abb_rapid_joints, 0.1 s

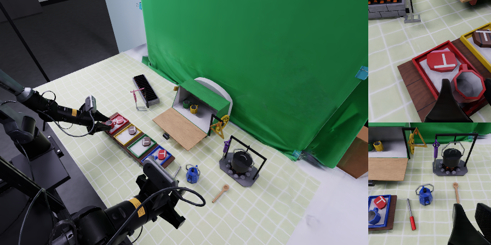R joints 1 42 -28 3 25 -4, 251 -289 218, 83 2 -56, 3 -100 1, 20. L joints -22 82 -8 0 -30 1, 258 189 55, 71 -30 -64, -39 -92 0, 43. Camera 125 -444 698, 45 48 -75, 74 -68 0
T_ROB_R: MoveAbsJ [1.0,41.7,-28.3,3.4,24.8,-3.9], vmax, fine, tool0;
T_ROB_R: g_MoveTo 19.9;
T_ROB_L: MoveAbsJ [-22.3,82.4,-8.3,0.2,-29.6,0.9], vmax, fine, tool0;
T_ROB_L: g_MoveTo 43.3;

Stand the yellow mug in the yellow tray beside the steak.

T_ROB_R: MoveAbsJ [0.4,42.4,-28.4,4.6,24.9,-5.3], vmax, fine, tool0;
T_ROB_R: g_MoveTo 20.3;
T_ROB_L: MoveAbsJ [-23.0,78.4,-9.5,-1.6,-24.5,2.1], vmax, fine, tool0;
T_ROB_L: g_MoveTo 43.8;
